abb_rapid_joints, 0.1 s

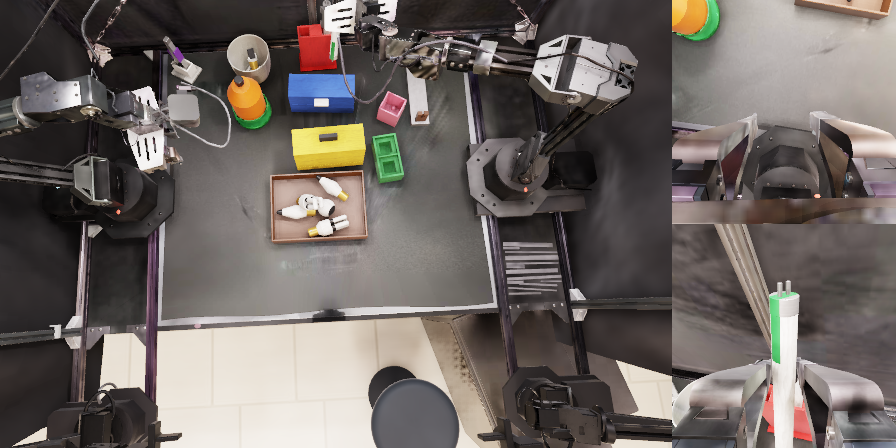R joints -23 3 12 -68 43 98, 330 -63 287, 83 34 -44, 27 -94 -21, 18. L joints 7 -39 32 2 87 -5, 33 281 254, 3 -15 -99, -99 -15 0, 42. Camera -287 -21 1020, 19 -1 -98, -6 -100 0
T_ROB_R: MoveAbsJ [-22.9,2.6,12.2,-68.3,42.9,98.1], vmax, fine, tool0;
T_ROB_R: g_MoveTo 17.6;
T_ROB_L: MoveAbsJ [6.8,-38.8,32.1,1.9,86.8,-4.7], vmax, fine, tool0;
T_ROB_L: g_MoveTo 41.7;

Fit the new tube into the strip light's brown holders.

T_ROB_R: MoveAbsJ [-26.1,-3.7,19.5,-58.1,35.9,92.2], vmax, fine, tool0;
T_ROB_R: g_MoveTo 0.0;
T_ROB_L: g_MoveTo 42.2;
